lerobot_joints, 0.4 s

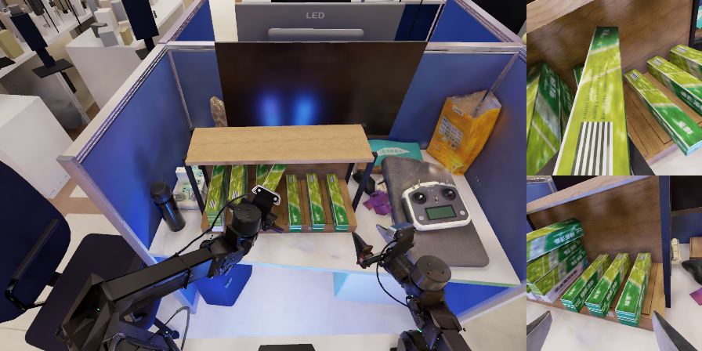R joints -1 30 10 15 -22 12, 276 -232 198, 91 39 -12, 35 -91 -24, 86. L joints -42 82 52 12 -29 15, 370 55 221, 91 -26 -32, -37 -87 -34, 34. Camera -84 36 849, 66 1 -75, -1 -100 -3
{"right_j1.pos": -0.8, "right_j2.pos": 30.1, "right_j3.pos": 10.3, "right_j4.pos": 15.0, "right_j5.pos": -21.6, "right_j6.pos": 11.6, "right_grip.pos": 98, "left_j1.pos": -42.4, "left_j2.pos": 82.0, "left_j3.pos": 51.5, "left_j4.pos": 12.5, "left_j5.pos": -29.2, "left_j6.pos": 14.5, "left_grip.pos": 39}

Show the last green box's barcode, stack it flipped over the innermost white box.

{"right_j1.pos": 3.3, "right_j2.pos": 29.7, "right_j3.pos": 12.1, "right_j4.pos": 12.1, "right_j5.pos": -14.5, "right_j6.pos": 3.7, "right_grip.pos": 98, "left_j1.pos": -43.0, "left_j2.pos": 86.5, "left_j3.pos": 56.9, "left_j4.pos": 9.0, "left_j5.pos": -36.1, "left_j6.pos": 0.0, "left_grip.pos": 0}
